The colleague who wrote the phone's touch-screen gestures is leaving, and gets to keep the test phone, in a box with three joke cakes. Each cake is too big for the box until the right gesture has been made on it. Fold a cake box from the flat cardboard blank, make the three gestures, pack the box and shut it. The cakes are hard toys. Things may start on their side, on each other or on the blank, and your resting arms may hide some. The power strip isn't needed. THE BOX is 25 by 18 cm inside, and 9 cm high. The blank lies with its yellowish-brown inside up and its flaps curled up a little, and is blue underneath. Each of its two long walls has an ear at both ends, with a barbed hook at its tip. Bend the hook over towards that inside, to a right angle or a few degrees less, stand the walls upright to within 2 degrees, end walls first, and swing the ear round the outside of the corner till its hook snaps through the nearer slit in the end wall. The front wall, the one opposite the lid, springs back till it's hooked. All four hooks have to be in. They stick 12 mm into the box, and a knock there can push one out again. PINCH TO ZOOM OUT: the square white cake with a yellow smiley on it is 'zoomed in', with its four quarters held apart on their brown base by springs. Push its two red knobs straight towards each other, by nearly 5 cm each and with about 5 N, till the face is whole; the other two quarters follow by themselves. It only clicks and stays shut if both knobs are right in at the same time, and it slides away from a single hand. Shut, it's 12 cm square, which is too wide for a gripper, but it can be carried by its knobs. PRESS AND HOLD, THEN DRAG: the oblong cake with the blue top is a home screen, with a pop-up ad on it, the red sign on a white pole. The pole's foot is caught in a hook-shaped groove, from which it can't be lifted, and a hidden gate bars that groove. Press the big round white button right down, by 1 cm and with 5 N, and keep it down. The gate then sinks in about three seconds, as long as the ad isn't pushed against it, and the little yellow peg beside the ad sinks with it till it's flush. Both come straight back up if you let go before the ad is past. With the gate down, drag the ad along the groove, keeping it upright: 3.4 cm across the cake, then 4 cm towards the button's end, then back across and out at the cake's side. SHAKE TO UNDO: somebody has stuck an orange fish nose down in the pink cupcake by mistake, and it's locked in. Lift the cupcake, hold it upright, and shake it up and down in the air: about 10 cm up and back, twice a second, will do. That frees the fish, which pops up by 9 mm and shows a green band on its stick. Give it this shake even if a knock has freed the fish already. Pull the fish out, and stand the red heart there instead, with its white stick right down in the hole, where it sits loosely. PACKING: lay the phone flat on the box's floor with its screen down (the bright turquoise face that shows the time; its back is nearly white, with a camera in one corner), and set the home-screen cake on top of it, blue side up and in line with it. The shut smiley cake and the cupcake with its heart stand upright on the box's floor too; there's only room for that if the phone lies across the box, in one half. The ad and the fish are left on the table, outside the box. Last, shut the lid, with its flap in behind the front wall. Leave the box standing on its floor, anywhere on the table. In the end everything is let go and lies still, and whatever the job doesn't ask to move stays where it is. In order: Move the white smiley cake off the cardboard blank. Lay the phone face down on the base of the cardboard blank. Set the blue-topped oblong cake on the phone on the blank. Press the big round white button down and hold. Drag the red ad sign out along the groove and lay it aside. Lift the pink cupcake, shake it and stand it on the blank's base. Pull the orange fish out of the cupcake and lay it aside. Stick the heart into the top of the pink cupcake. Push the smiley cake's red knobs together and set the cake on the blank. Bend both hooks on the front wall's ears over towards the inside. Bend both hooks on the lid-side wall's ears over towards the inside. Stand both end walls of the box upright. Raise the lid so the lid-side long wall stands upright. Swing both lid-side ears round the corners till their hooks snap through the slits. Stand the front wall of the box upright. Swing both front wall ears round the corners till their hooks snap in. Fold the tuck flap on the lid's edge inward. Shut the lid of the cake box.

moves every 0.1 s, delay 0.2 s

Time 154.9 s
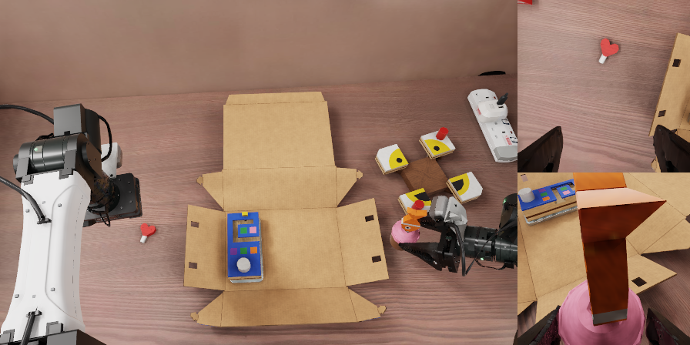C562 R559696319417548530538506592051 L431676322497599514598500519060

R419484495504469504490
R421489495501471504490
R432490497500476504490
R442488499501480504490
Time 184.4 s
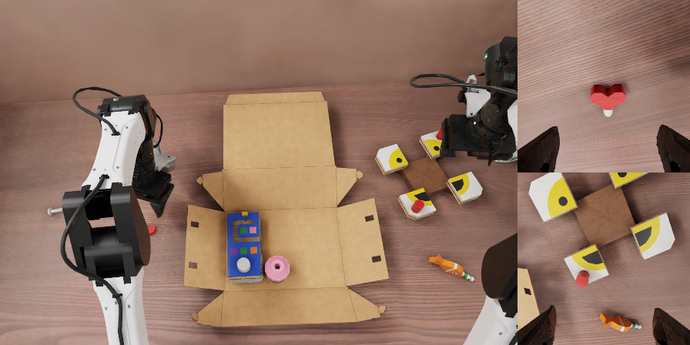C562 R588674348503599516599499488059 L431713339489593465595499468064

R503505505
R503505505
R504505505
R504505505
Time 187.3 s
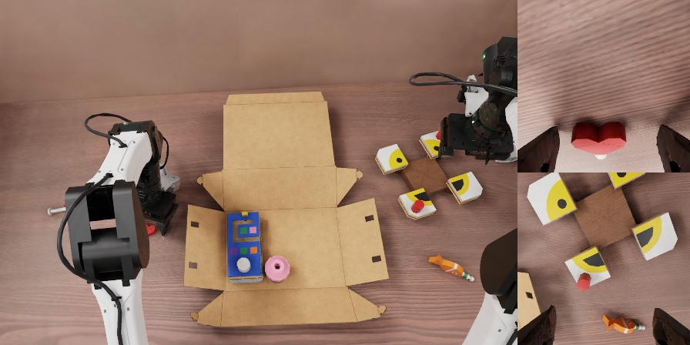C562 R588676349503599515599500486059 L432726333488592463595500468065

R502500502 L496499497
R502500502 L496499497
R502500502 L496499497
R502500501 L496499497
L496499498
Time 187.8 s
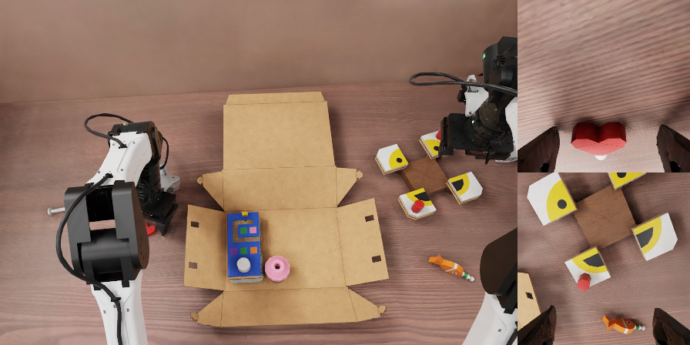C562 R588676349503599516599500486059 L432726333488593464595500468064

L497499498
L499499499
hold
hold
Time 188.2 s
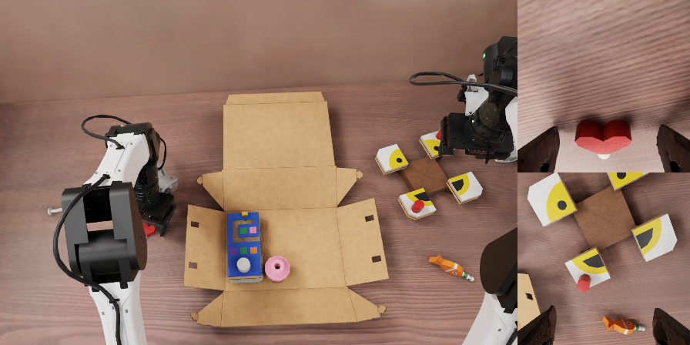C562 R588676349503599516599500486059 L431726333488593465595500469065

hold
hold
hold
L500499500500499500460
L500499500500500500460
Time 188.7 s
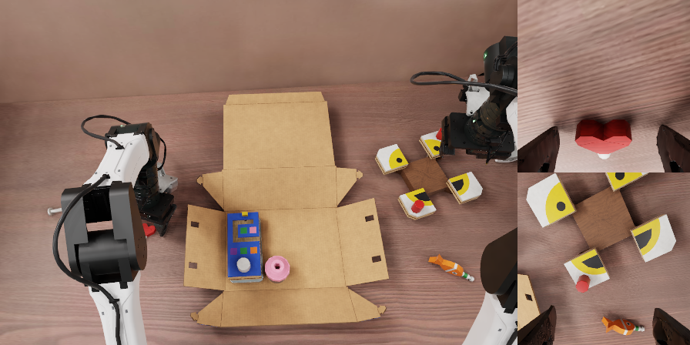C562 R588676349503599516599500485059 L431726333488593465595500469065

L500499501500500500460
L500499501500500500469
L500499502500500500469
L500500502501500500469
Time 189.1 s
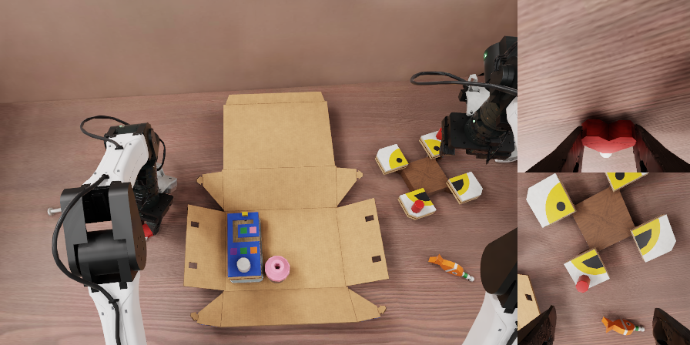C562 R588676349503599516599500485059 L431726332488593464595500470032

L500500503
L500499502
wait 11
L500486504502500500490
L500473507503500500490
L508463501506499499490
L516458494509499498490
L535452481519497496490
L550452474527495494490
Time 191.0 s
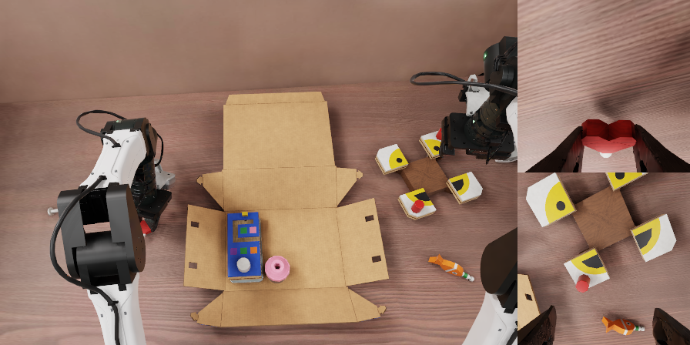C562 R588676349503599516599500485059 L430722333488593465595501470032

L566454466532495493490
L572459462534493491490
L568475459533491491490
L561488460533489492490
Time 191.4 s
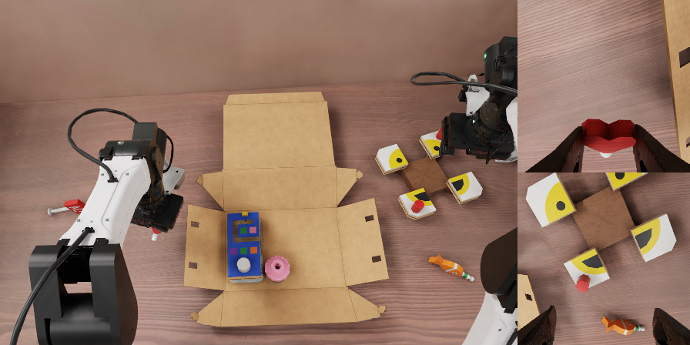C562 R588676349503599516599500485059 L444703326491600500596508475032

L558501459532488492490
L555507458532486493490
L551510459532484493490
L545510462534482494490
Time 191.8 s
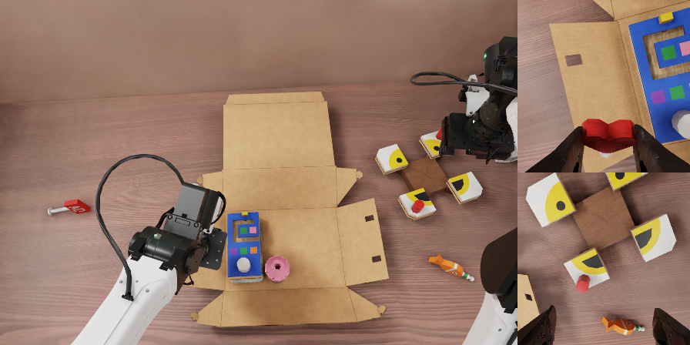C562 R588676349503599516599500485059 L469697314502590544598507481032

L539512466535480496490
L534512469537479498490
L530504478536479497490
L528492484536481493490
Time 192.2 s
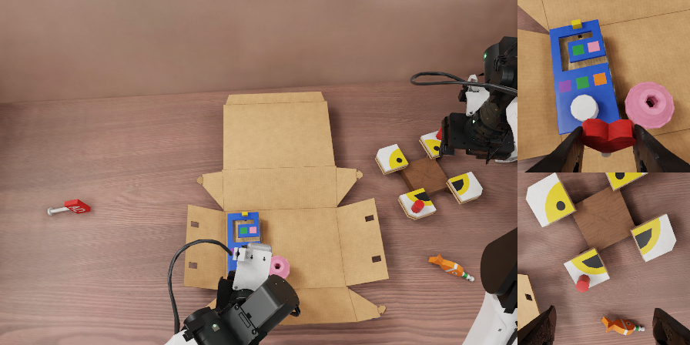C562 R588676349503599516599500485059 L492701300506570572599504487032

L520482493531485491490
L518478497526489490490
L506483500517492493490
L499489501510495497490
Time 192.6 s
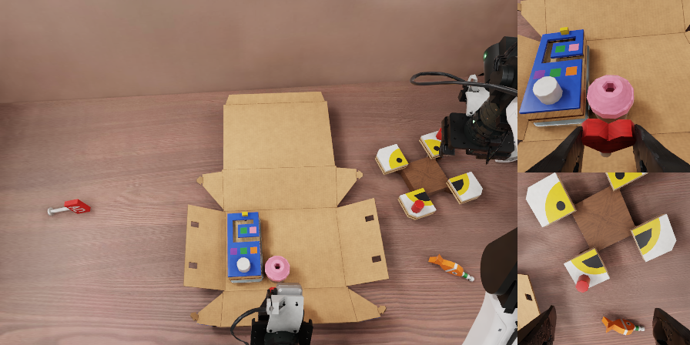C562 R588676349503599516599500485059 L502704293497547588600504501032

L497493501506497500490
L499495500505499501490
L501496500504500502490
L500497499504500503490
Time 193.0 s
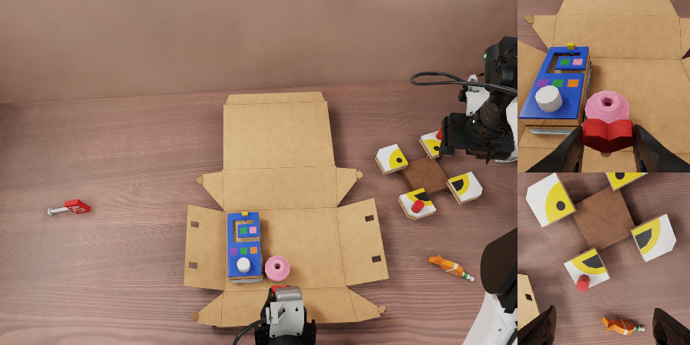C562 R588676349503599516599500485059 L502701293494540592600498507032

L501497499503500503490
L501497499503500503490
L501497499503500503490
L502497499503501503490
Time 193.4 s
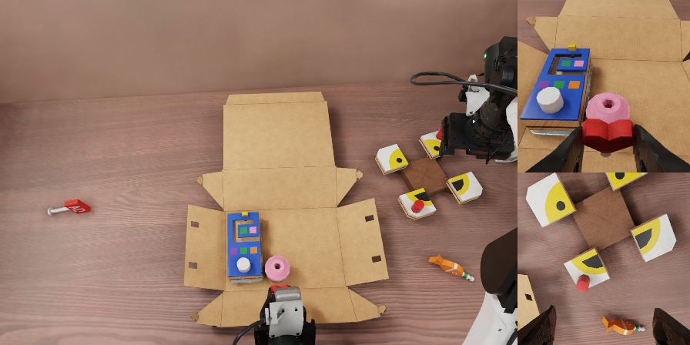C562 R588676349503599516599500485059 L502701293494539592600498508032

L502497500503501503490
L501497499503501503490
L502497499503501503490
L502497499503501503490
L502497499503501503490
L502497504503501503490
L502496509503501502490
L500497514503501503490
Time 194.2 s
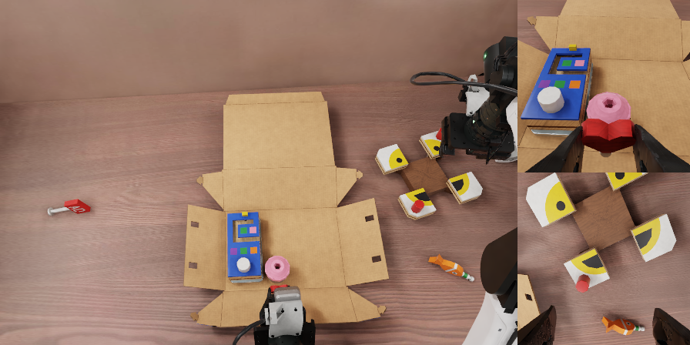C562 R588676349503599516599500485059 L502701293494539592600497508032

L494499518502500506490
L492500519500501508490
L493501518500501508490
L495501517499502507490
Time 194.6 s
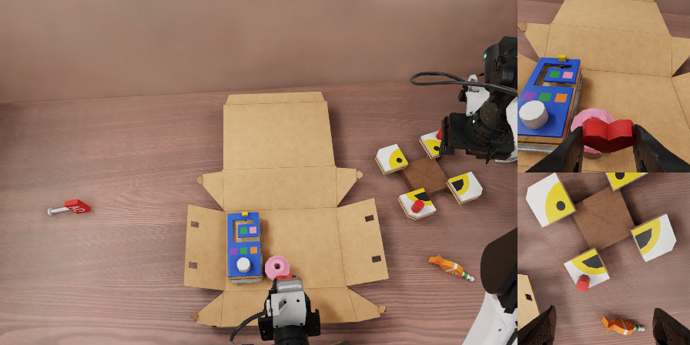C562 R588676349503599516599500485059 L504699298496535593599491508032

L495502517498503506490
L495507513498503506490
L496510509498503507490
L497513504498503507490
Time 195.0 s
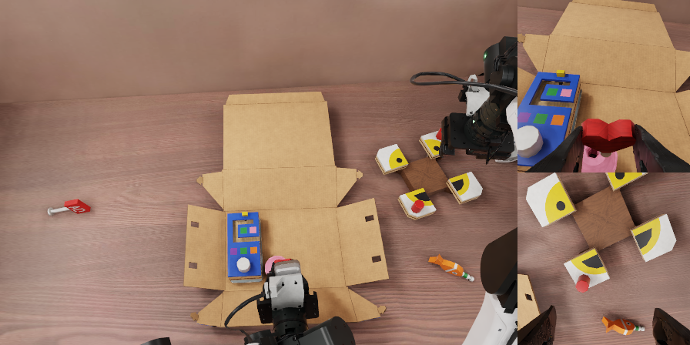C562 R588676349503599516599500485059 L503697305495534594599490509032

L496516501497502507490
L495518499497502507490
L496515498497502506490
L496513498497501506490
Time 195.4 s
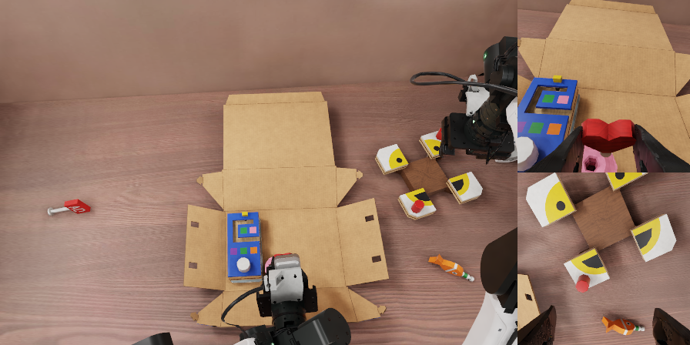C562 R588676349503599516599500485059 L504698307496534594599490508032

L496512498498501506490
L496511499498501505490
L496511499498501505490
L496510499498501505490
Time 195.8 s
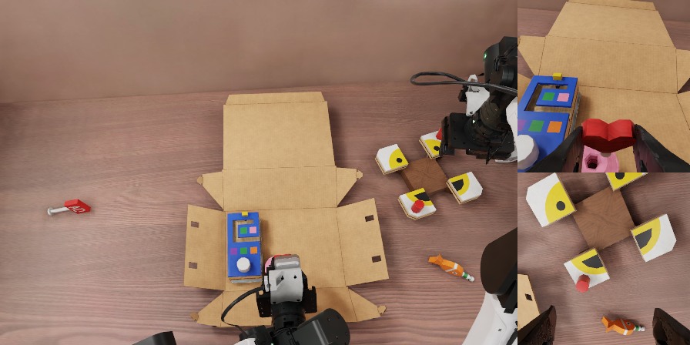C562 R588676349503599516599500485059 L504698307496534594599491507032

L496511499498501505490
L496511499498501505490
L496511498498501505490
L495511498498501505490
L495511498498501505490
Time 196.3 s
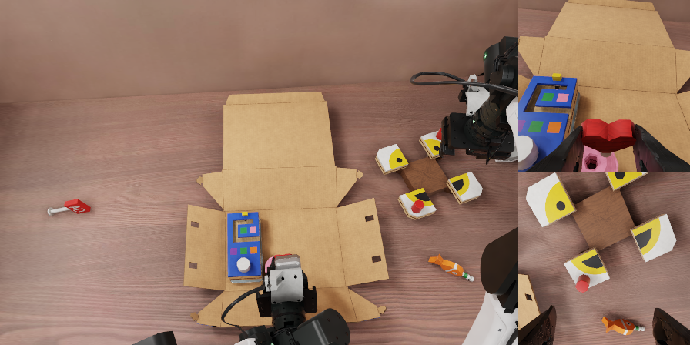C562 R588676349503599516599500485059 L504699307496534594599491507032

L495511499498501505490
L496510499498501505490
L494515498497501507490
L493519497496501509490
L493519497496501509490
L493516498496501508490
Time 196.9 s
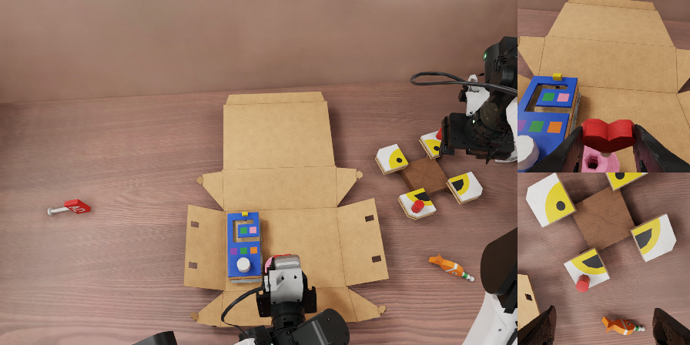C562 R588676349503599516599500485059 L504699307496534594599492507032

L496509499498501504490
L498504499499500502490
L497504499
L498504499
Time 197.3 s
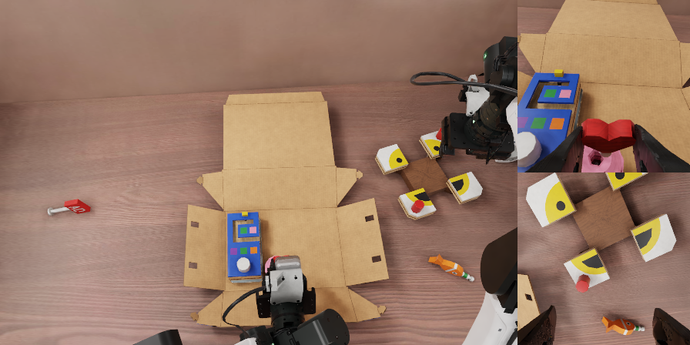C562 R588676349503599516599500485059 L503700307496535594600494507032

L498504499
L498504499
L498504499
L498504499
L498503499
L499503500
L499502500
L499502500
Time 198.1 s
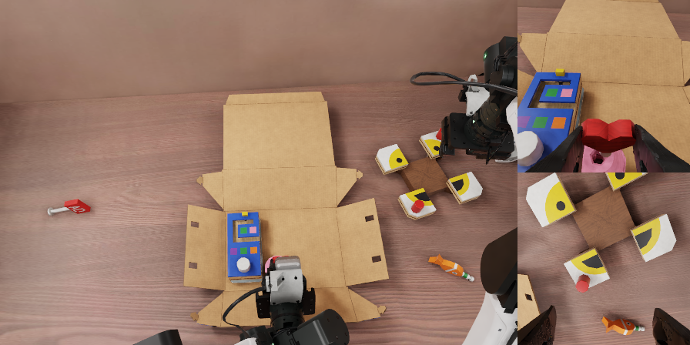C562 R588676349503599516599500485059 L503701307495536593600495507032

L499502500
L499502500
L499502500
L499502500
L499502500
L499502500
L499502500
L499505500
L498507500499500502490
L498510500499500503490
L498510500498500503490
L498511500498500504490
L498510500498500503490
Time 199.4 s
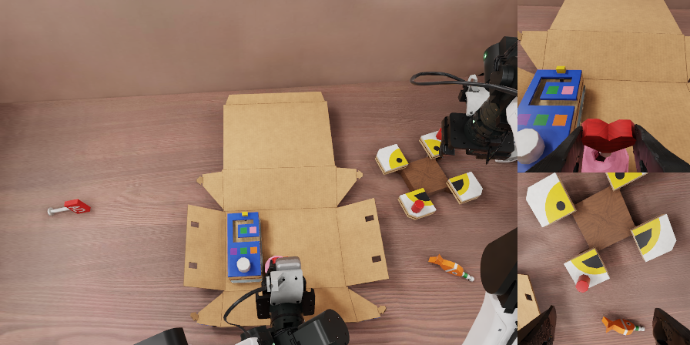C562 R588676349503599516599500485059 L503702307494536593600497507032

L498511500498500504490
L498511500498500504490
L498511500498500504490
L499510500499500504490
